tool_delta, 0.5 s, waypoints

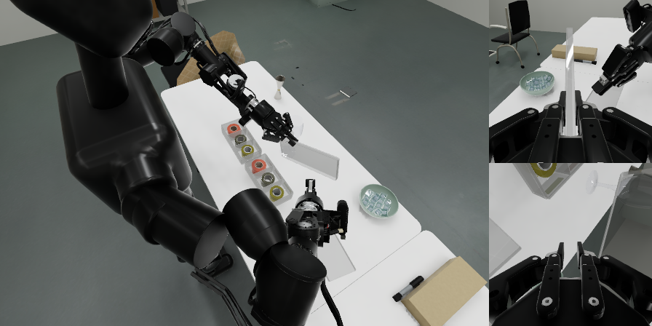R 217 696 372, 29 63 72, -4 -75 66, 21. L 159 605 507, 72 31 -62, -66 4 -75, 12. Camera 846, 0 82 57, 100 0 0

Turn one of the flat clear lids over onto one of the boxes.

R494443532551528473499 L438537466511501552488
